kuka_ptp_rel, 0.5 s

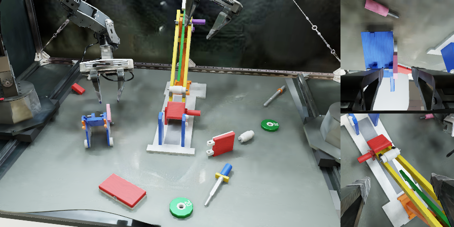R joints -30 2 -3 32 78 -99, 119 -51 279, -35 45 -82, 46 85 27, 66. L joints 34 2 40 -43 68 -49, 13 184 104, -66 -19 -72, 26 -97 2, 42. Camera -745 -87 587, 82 11 -56, 13 -99 0

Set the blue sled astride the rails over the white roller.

R: GRIP(66.8)
L: PTP_REL {A1 -1.56, A2 0.95, A3 1.08, A4 -1.33, A5 -2.23, A6 0.68}
L: GRIP(41.8)
